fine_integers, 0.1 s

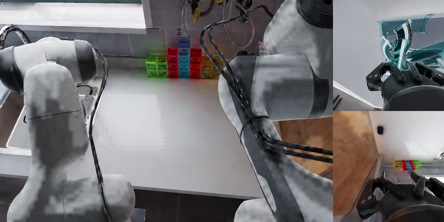R 353 -165 601, 47 -1 -88, 0 100 -1, 88. L 465 573 59, 11 29 -95, -99 9 -9, 38. Camera -106 -12 1117, 53 11 -84, 10 -99 -6
35253,-16530,60146,-60,26552,-181,8760,46520,57336,5856,-19381,20874,2054,3763

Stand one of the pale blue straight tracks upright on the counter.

35253,-16530,60149,-61,26551,-181,8760,46407,57222,6062,-19398,20857,2051,21
